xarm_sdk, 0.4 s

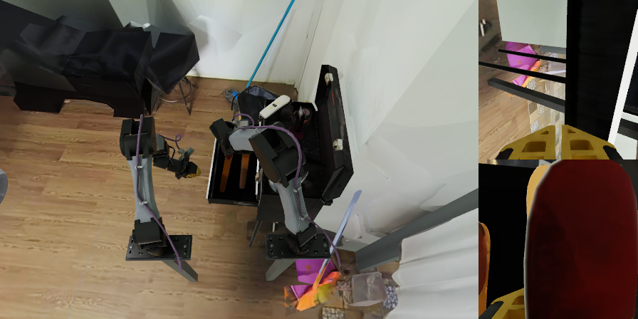R 408 -72 19, 56 -40 -73, -24 -92 32, 13. L 343 141 -111, -6 -86 -50, -3 -50 87, 0. Camera -193 -21 908, 51 -2 -86, -1 -100 1
right.set_servo_cartesian([408.0, -72.4, 18.8, 156.4, -37.7, 0.5])
right.set_gripper_position(120)
left.set_servo_cartesian([343.0, 141.2, -111.3, 120.0, 0.2, -4.0])
left.set_gripper_position(0)

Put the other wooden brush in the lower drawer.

right.set_servo_cartesian([413.4, -61.6, -50.9, 157.1, -26.3, 2.8])
right.set_gripper_position(0)
left.set_servo_cartesian([342.8, 141.2, -111.5, 119.9, 0.3, -4.0])
